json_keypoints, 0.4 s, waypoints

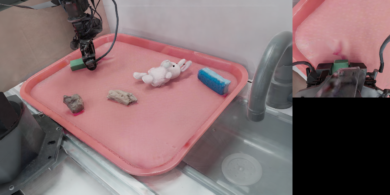R 255 137 22, 1 0 -100, -57 -82 -1, 28. Camera -14 -363 310, 50 61 -62, 67 -72 -16
{"arm": {"points": [254.4, 136.5, 142.4, 269.2, 156.4, 22.5, 241.6, 117.0, 22.2]}}

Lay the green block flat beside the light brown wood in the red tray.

{"arm": {"points": [252.9, 132.5, 156.9, 258.8, 141.2, 37.0, 248.1, 123.9, 36.9]}}
